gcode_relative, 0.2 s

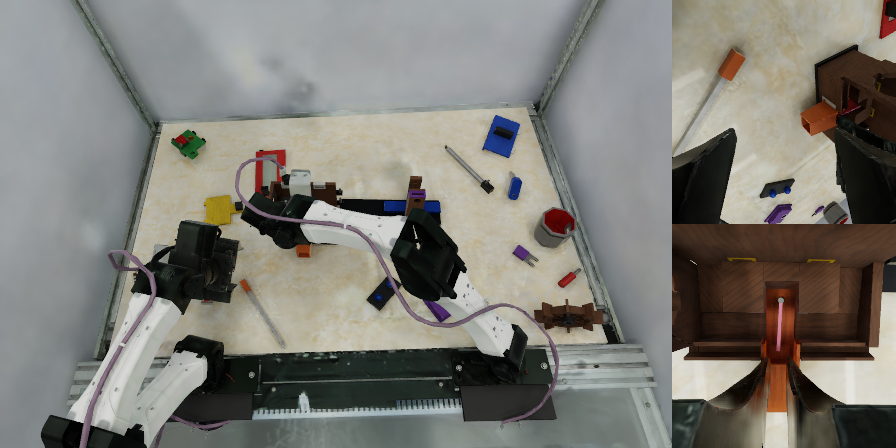R 321 113 80, 69 -7 -72, -8 -100 2, 13. L 201 252 135, 54 6 -84, 83 -20 52, 75. Camera -194 7 963, 51 2 -86, -2 -100 -4

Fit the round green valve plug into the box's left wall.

T1 G91 G1 X0.7 Y0.1 Z-0.1 A0.0 B0.0 C0.0 S12.6
T2 G91 G1 X0.0 Y0.0 Z0.0 A0.0 B0.0 C0.0 S75.3
